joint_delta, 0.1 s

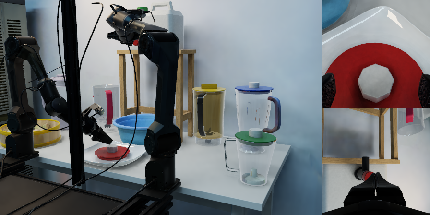R joints 62 85 -96 -51 54 53, 307 10 435, 87 35 -35, -37 93 1, 0. L joints -84 86 -19 -64 -37 28, 149 24 80, 61 -51 -61, -64 -77 0, 73. Camera -817 -725 421, 87 46 -18, 47 -88 -1

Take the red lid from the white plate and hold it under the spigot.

L503508501512497487501
